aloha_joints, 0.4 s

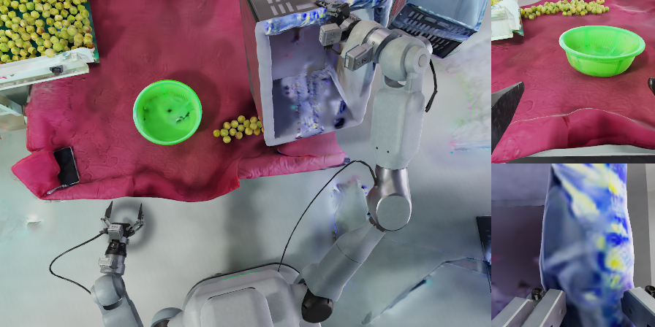R joints -113 -51 102 31 35 22 -63, 759 -370 967, 83 39 -41, 44 2 90, 13. L joints 99 -63 -72 -135 -38 35 27, 418 317 534, 92 -29 -27, -30 -95 -1, 101. Camera 254 -54 1843, 15 -5 -99, -23 -97 2
[1.722, -1.095, -1.256, -2.358, -0.658, 0.615, 0.477, 1.00, -1.970, -0.894, 1.789, 0.533, 0.603, 0.388, -1.091, 0.13]

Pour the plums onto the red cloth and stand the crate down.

[1.722, -1.095, -1.256, -2.358, -0.658, 0.615, 0.477, 1.00, -1.838, -0.715, 1.779, 0.581, 0.548, 0.402, -1.162, 0.00]
